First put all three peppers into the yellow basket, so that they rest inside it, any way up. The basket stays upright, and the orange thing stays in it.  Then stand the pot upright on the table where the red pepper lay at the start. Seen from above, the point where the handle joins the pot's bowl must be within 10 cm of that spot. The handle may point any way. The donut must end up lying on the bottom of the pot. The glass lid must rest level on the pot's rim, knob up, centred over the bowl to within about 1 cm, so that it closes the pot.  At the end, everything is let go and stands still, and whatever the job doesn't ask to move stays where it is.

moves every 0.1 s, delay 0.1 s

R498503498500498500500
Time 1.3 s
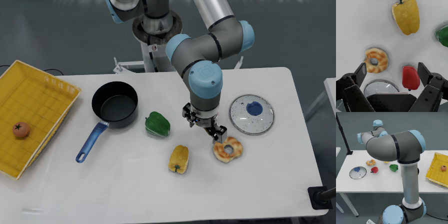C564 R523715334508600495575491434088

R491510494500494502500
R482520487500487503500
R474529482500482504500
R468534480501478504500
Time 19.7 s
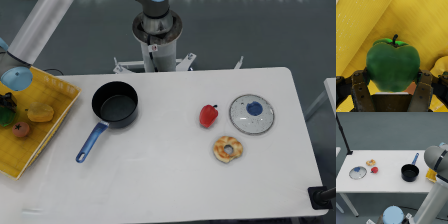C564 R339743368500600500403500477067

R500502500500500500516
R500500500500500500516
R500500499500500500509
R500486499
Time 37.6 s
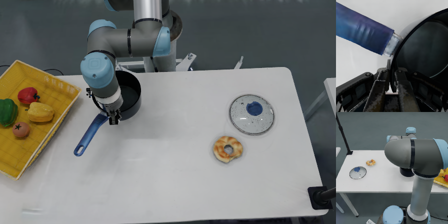C564 R452722355500600506508506401006

R574512498500494500495
R608517504500491500495
R627520515500489500495
R634522528500489500495
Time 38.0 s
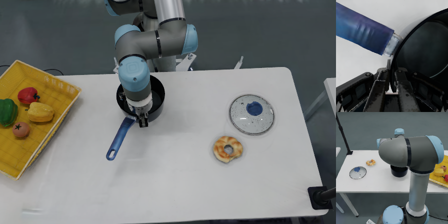C564 R480727355499600506516506402006

R628521538500489500495
R612519544500490500495
R586515542500492500495
R554509530500495500495
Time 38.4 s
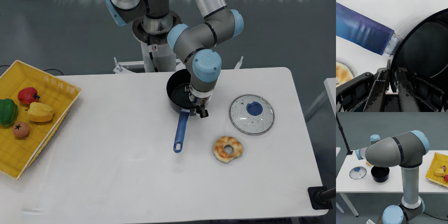C564 R524734368498600506529506405006

R523503514
R506500503
hold
hold
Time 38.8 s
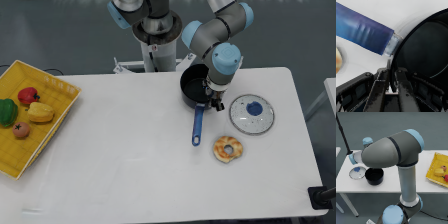C564 R534736373498600506532506406006

hold
R500505500
R500510500
R500512501
R499508501
R500504501500500500535
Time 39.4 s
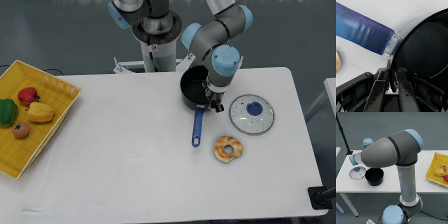C564 R534739373498600506532506406006

R500502500500500500535
R500501500500500500534
R499501501500500500522
R499500501500500500510
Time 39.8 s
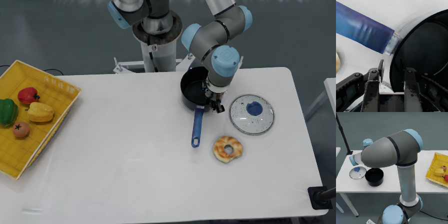C564 R534739373498600505532506406035

hold
R500486500
R500473500
R501451499500500500517
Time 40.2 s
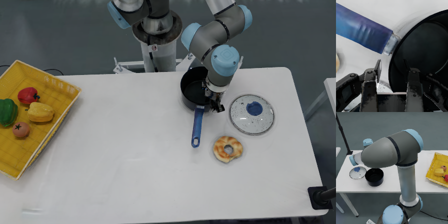C564 R534735373498600506532506406040

R500440500500500500517
R500456500500500500516
R500481500
hold
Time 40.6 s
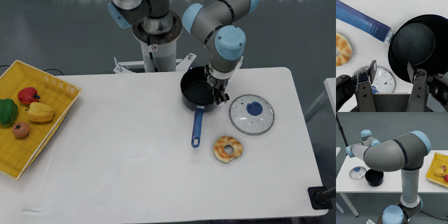C564 R534720373498600506532506406057

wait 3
R504505490499498500500
R515518465498494499500
R526537435497488498500
R531554417497484498500
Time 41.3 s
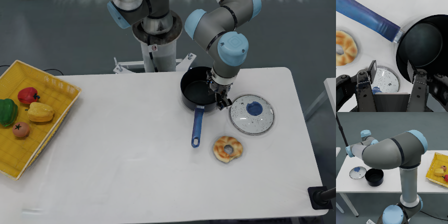C564 R537724366499600504537504407057

R526559422496485499500
R516546445497489499500
R506523474498495500500
R501506493
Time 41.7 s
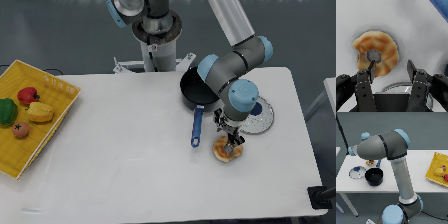C564 R545742341500600500551500414057

hold
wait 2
R500506500
R500512500
R500517501
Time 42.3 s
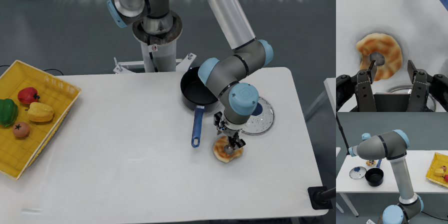C564 R545744340500600500552500415057

R500518501
R500518501
R500515500
R499509501501500500460
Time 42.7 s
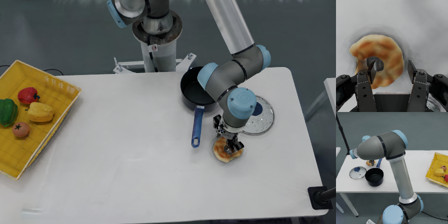C564 R545749340500600500552500415057

R499503501501500500460
R499501501500500500460
R500500500500500500472
R500500499500500500483
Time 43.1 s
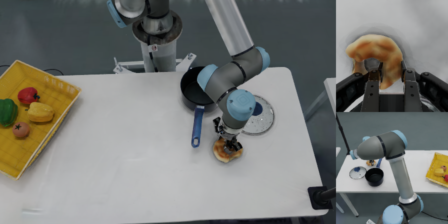C564 R545751340500600500552500415030

R500500500500500500483
R499501500500500500483
hold
hold
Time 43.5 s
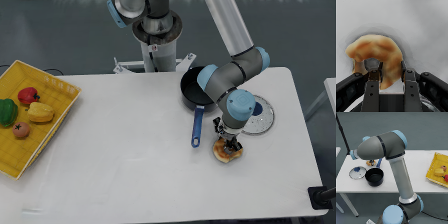C564 R545751340500600500552500415030

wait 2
R500486499
R500472500
R499451508
R497442518499499500490
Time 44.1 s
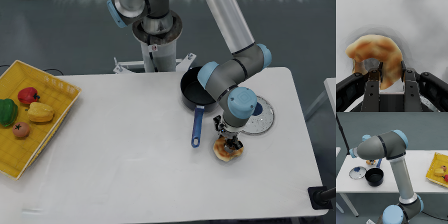C564 R545745341499600501552501415030

R495440532499497500490
R492447540500496500490
R495468529
R498486513
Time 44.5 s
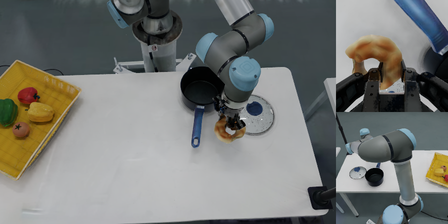C564 R543725351500600500555500416030

hold
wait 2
R497499509
R489494533500498500490
R478490563500496500490
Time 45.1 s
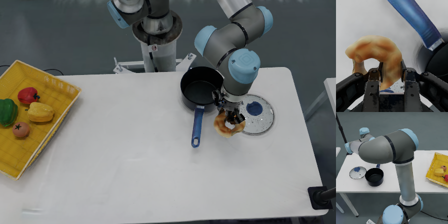C564 R542724355499600501555501417030

R467491585499494500490
R461498589499493499490
R462504579499494499490
R473505553500496500490
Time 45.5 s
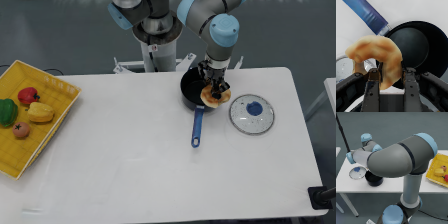C564 R530722384500600500561500421029

R487503525
R497500505
hold
hold
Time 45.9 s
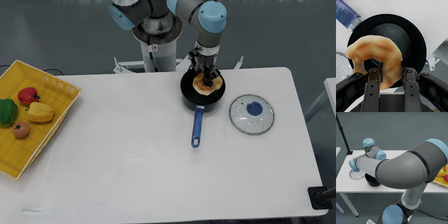C564 R525723394499600500563500422029

hold
R501513499
R502541498
R500566500
R498560502
R498532502
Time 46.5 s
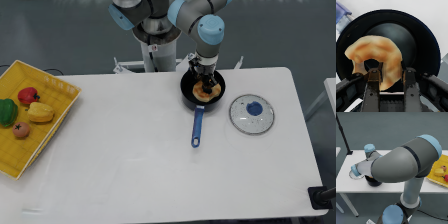C564 R526738393500600500563500422029

R499508501
hold
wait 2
R500507500
R500512500
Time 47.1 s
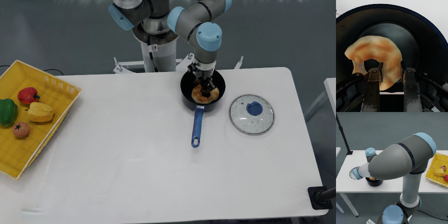C564 R525743394500600500563500422029

R500517500
R500517500
R500512500
R500508500
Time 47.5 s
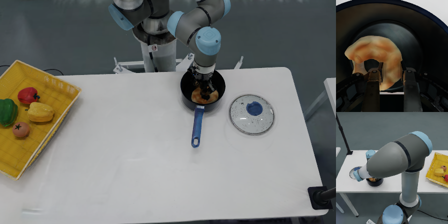C564 R525748394500600500563500422029

R500504500
R500503500500500500514
R500501500500500500512
R500500500500500500512
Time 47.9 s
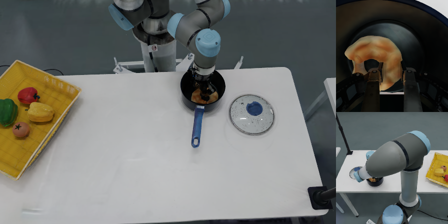C564 R525749394500600500563500422036

R500500500500500500505
R500486500
R500473500
R501450499
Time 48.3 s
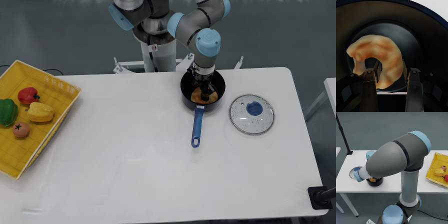C564 R525747394499600500563501422041

R500440499
R508433494500499499540
R516436490500499499540
R515460491500499499540
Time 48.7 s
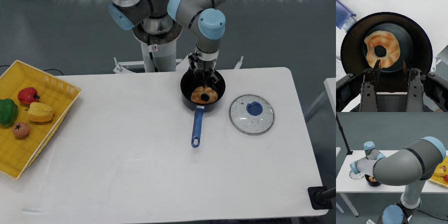C564 R527726393500600500563500423049

R507482497500499500533
R500500501500500500521
R500500500500500500509
hold
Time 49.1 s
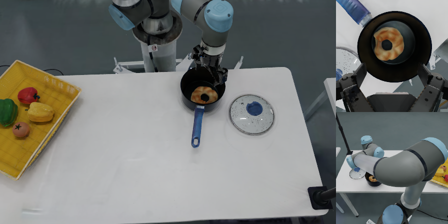C564 R529719391500600500564500423088

hold
hold
R510501494500499500500
R535507480500497500500
R570518463500494500500
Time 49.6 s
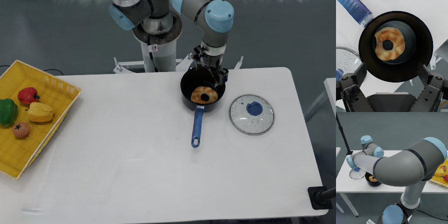C564 R531720390500600500564500423088

R596532453500492500500
R604543455500492500500
R592546465500493500500
R564536479500495500500
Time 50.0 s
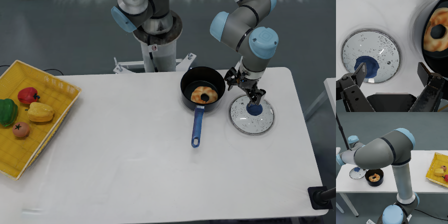C564 R564731374500600500571500430088

R530519491
R508505498
R500500500
hold
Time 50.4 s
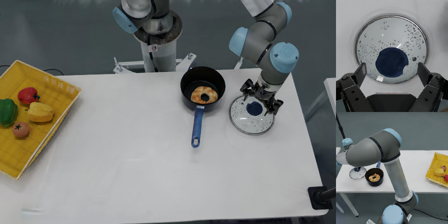C564 R575738370500600500573500432088

hold
R500506500
R500512500
R500518501
R499518501
R499515501
R500509501500500500460
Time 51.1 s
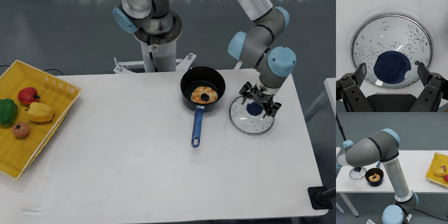C564 R576743370500600500573500432088

R500504501500500500460
R500501500500500500460
R499501500500500501473
R499501500500500501482
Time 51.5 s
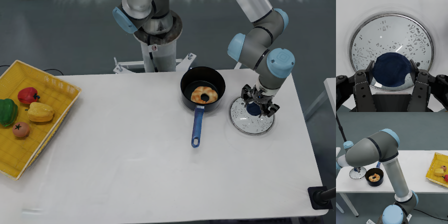C564 R576744370500600500573500432062

R499501501500500500482
R500501501500500500482
hold
hold
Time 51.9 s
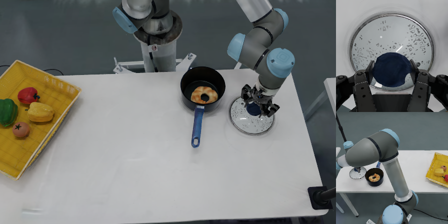C564 R576744370500600500573499432062

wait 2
R500487501
R500473501
R500450500
R501437499
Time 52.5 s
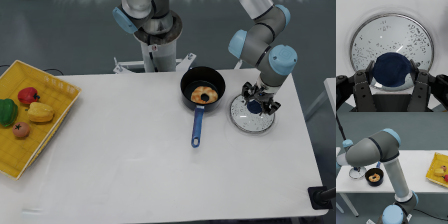C564 R575739371499600500573501432062

R492431501500501499490
R483433504500502500490
R484458503
R494481501
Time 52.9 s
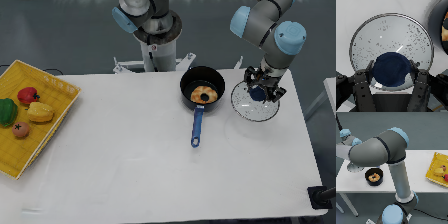C564 R572717372499600501572501431062

hold
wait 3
R490499503
R464500511500503500490
R431503524500506499490
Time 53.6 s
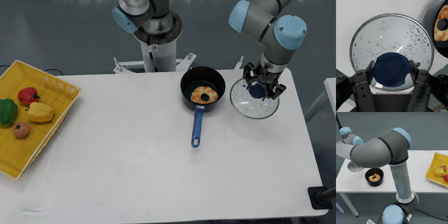C564 R569714373499600500572501431062

R407508536500508499490
R403513544500508499490
R415515543500507500490
R442512531499505500490
